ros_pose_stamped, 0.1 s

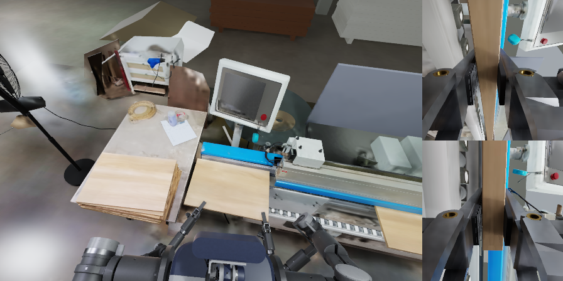R 394 -264 59, 99 11 -1, 1 1 100, 16. L 430 98 55, 87 -50 -1, 2 1 100, 15. Camera -54 42 1288, 63 3 -78, 8 -100 2
right_pose: {position: {x: 0.3940, y: -0.2641, z: 0.0587}, orientation: {x: 0.470, y: 0.531, z: 0.524, w: 0.470}}
right_gripper: {position: 0.0155}
left_pose: {position: {x: 0.4297, y: 0.0980, z: 0.0552}, orientation: {x: 0.612, y: 0.360, z: 0.348, w: 0.612}}
left_gripper: {position: 0.0151}

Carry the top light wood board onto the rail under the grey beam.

right_pose: {position: {x: 0.3940, y: -0.2641, z: 0.0539}, orientation: {x: 0.470, y: 0.530, z: 0.525, w: 0.471}}
right_gripper: {position: 0.0000}
left_pose: {position: {x: 0.4293, y: 0.0961, z: 0.0506}, orientation: {x: 0.615, y: 0.356, z: 0.349, w: 0.611}}
left_gripper: {position: 0.0000}
